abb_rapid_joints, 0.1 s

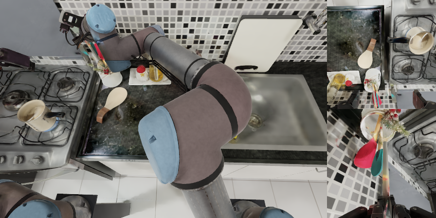R joints 123 -45 62 -158 -79 -14, 684 340 463, 54 58 -61, -77 63 -9, 13. L joints 72 -125 111 -102 -82 -14, 376 385 603, 45 -1 -89, 3 100 1, 88. Camera 64 -28 944, 48 2 -88, 3 -100 -1
T_ROB_R: MoveAbsJ [123.5,-45.4,62.4,-158.2,-79.2,-14.0], vmax, fine, tool0;
T_ROB_R: g_MoveTo 12.5;
T_ROB_L: MoveAbsJ [71.6,-125.3,111.4,-101.5,-81.9,-14.4], vmax, fine, tool0;
T_ROB_L: g_MoveTo 87.5;

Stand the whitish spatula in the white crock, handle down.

T_ROB_R: MoveAbsJ [123.3,-43.2,71.1,-171.4,-79.2,-14.3], vmax, fine, tool0;
T_ROB_R: g_MoveTo 0.3;
T_ROB_L: g_MoveTo 87.6;
